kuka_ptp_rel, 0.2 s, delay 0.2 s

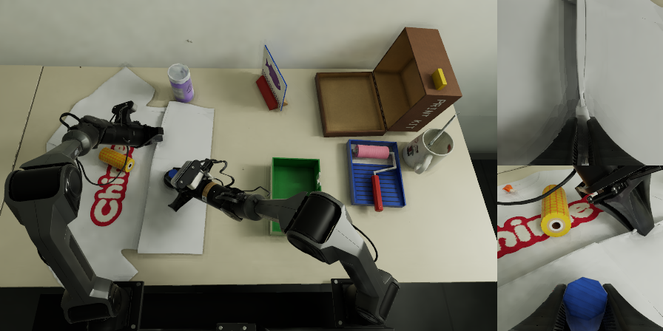R joints 56 126 -69 -2 -32 4, 320 175 58, 49 77 -40, 83 -56 -5, 28. L joints 8 122 -74 -57 42 49, 452 239 31, 34 -50 -80, -7 -86 51, 9. Camera 2 -1 874, 39 -3 -92, -2 -100 3

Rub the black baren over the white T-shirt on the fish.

R: PTP_REL {A1 1.76, A2 -1.03, A3 2.46, A4 0.40, A5 -1.46, A6 -0.52}
R: GRIP(11.5)
L: GRIP(0.0)
